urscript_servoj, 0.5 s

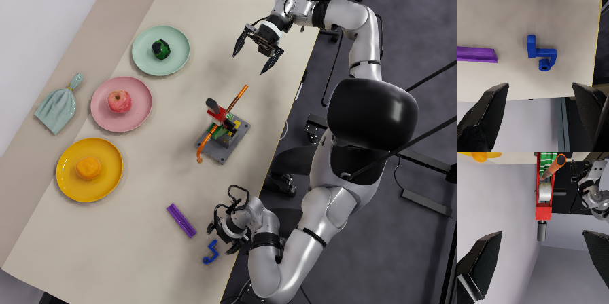R joints -83 -85 94 20 -82 21 -78, 297 -154 215, 19 96 -22, -98 19 -2, 80. L joints -48 91 -78 -50 56 54 -87, 190 284 67, 23 52 -82, -93 36 -3, 61. Camera 153 304 972, 12 -27 -96, -91 -40 0
servoj([-1.4426, -1.4759, 1.6414, 0.3455, -1.4366, 0.3651, -1.3691]) # right
rq_move(4) # right
servoj([-0.8325, 1.5921, -1.3659, -0.8663, 0.9795, 0.9433, -1.5209]) # left
rq_move(63) # left

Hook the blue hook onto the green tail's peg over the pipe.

rq_move(1) # right
servoj([-0.8283, 1.5920, -1.3714, -0.8610, 0.9661, 0.9422, -1.5175]) # left
rq_move(65) # left
